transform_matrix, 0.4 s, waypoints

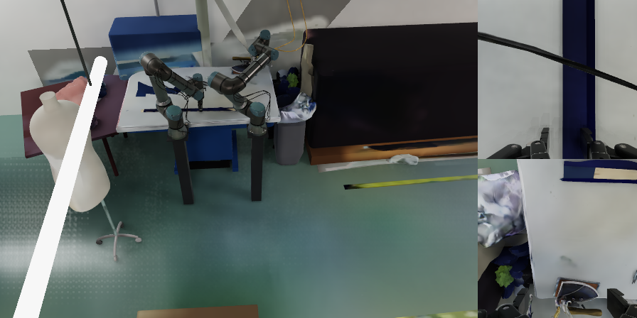R 379 -368 413, 48 3 -88, -1 100 2, 88. L 277 135 24, 0 0 -100, 100 -4 0, 38. Camera -2348 -106 2011, 71 -2 -70, -4 -100 -2
right matrix: -0.880 -0.014 0.475 0.379 -0.002 1.000 0.026 -0.368 -0.475 0.022 -0.880 0.413; gripper: 0.088
left matrix: 0.040 0.999 -0.003 0.277 0.999 -0.040 -0.001 0.135 -0.001 -0.003 -1.000 0.024; gripper: 0.038

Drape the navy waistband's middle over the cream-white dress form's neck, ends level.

left matrix: 0.042 0.999 0.000 0.277 0.999 -0.042 0.003 0.135 0.003 -0.001 -1.000 0.018; gripper: 0.000
